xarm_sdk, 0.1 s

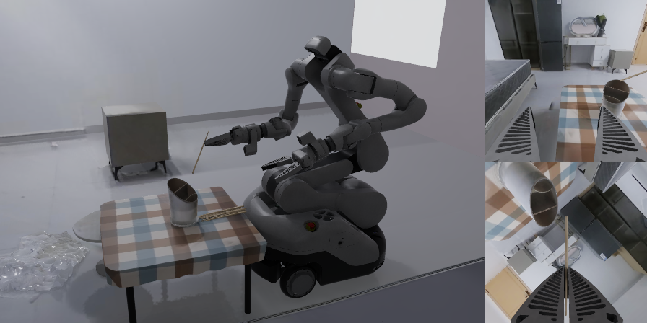R 497 -66 318, 99 6 -9, 2 75 66, 4. L 343 259 279, 94 0 -34, 0 -100 0, 119. Camera 970 1692 897, -32 -88 -34, -94 34 0
right.set_servo_cartesian([496.9, -66.2, 318.3, 97.4, 47.9, 98.7])
right.set_gripper_position(27)
left.set_servo_cartesian([343.2, 259.2, 278.5, -179.7, -69.9, -0.5])
left.set_gripper_position(844)

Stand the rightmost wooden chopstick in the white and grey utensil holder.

right.set_servo_cartesian([514.9, -66.2, 324.2, 105.0, 56.5, 108.2])
right.set_gripper_position(0)
